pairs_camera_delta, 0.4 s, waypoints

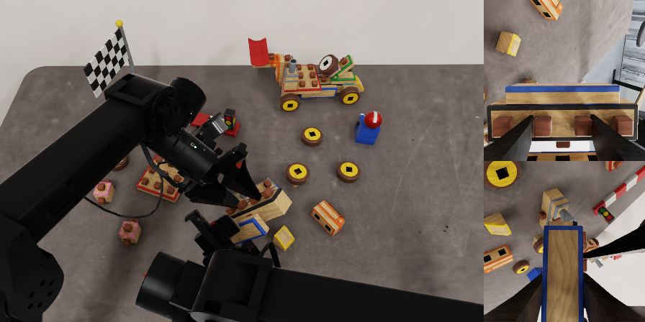R -2 113 573, 11 -28 95, -62 -77 -15, 31. L 5 63 607, 74 59 33, 61 -36 -71, 45. Camera 714, 0 -58 -81

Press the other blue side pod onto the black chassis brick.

R: position x=+5 y=-4 z=+5 rotation rx=+0.2 ry=+0.2 rz=+0.0 grip=-12 | L: position x=+0 y=+0 z=+0 rotation rx=-0.1 ry=+0.0 rz=-0.1 grip=-13
